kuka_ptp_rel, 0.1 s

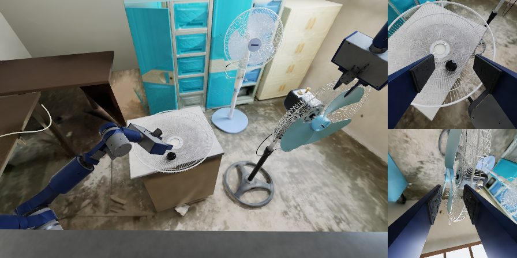R joints -13 52 62 -75 33 120 -116, 617 -518 455, 31 -27 -91, 86 48 15, 35. L joints -111 -85 136 -102 -13 74 -11, 596 132 172, 47 -39 -79, -64 -77 -1, 64. Torso joints 506. Base. Camera 117 0 780, 68 0 -73, 0 -100 1

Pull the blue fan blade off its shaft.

R: PTP_REL {A1 -1.36, A2 -0.43, A3 0.00, A4 0.05, A5 0.07, A6 -1.47, A7 -0.03}
R: GRIP(29.2)
L: PTP_REL {A1 -1.02, A2 0.43, A3 0.39, A4 -1.75, A5 -2.10, A6 1.06, A7 1.46}
L: GRIP(63.1)
